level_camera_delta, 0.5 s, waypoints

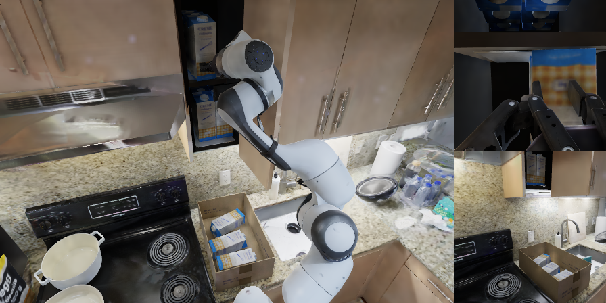R -53 262 884, -35 33 88, -93 -1 -37, 35. Camera 1198, 0 57 82, 100 1 0

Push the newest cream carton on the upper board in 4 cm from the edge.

R467496535499502499490
